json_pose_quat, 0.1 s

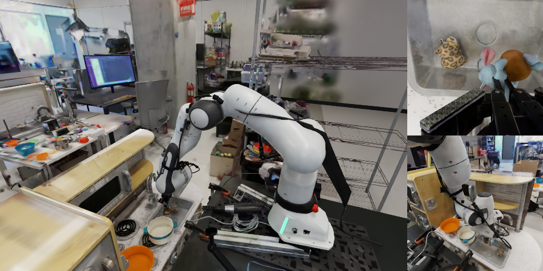R 612 -61 57, 13 -1 -99, -10 99 -3, 9. Camera 40 661 894, 39 -82 -42, -90 -43 0
{"arm": {"position": [0.612, -0.061, 0.057], "rotation": [0.067, -0.052, 0.996, -0.010], "gripper": 0.009}}

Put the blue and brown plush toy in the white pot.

{"arm": {"position": [0.587, -0.038, 0.137], "rotation": [0.041, 0.026, 0.999, -0.003], "gripper": 0.000}}
